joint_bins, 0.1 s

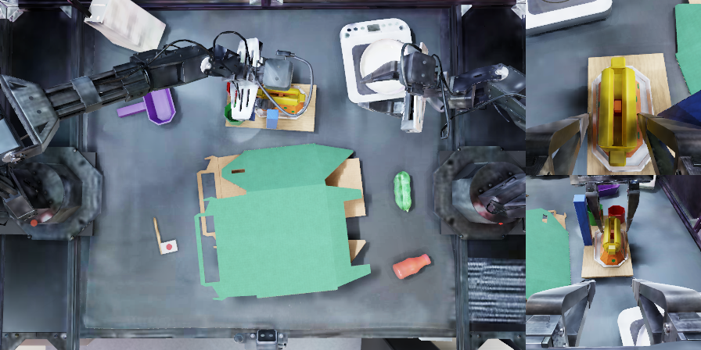R joints -60 -18 55 -103 -44 70, 191 -187 138, 9 82 -57, 99 -11 0, 37. L joints 32 21 11 -38 31 65, 212 -15 66, -2 -59 -81, -99 11 -5, 45. Camera 2 4 852, 4 1 -100, 0 -100 -1

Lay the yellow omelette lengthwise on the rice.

140 137 122 129 140 133 149 130 121 131 131 133 126 185
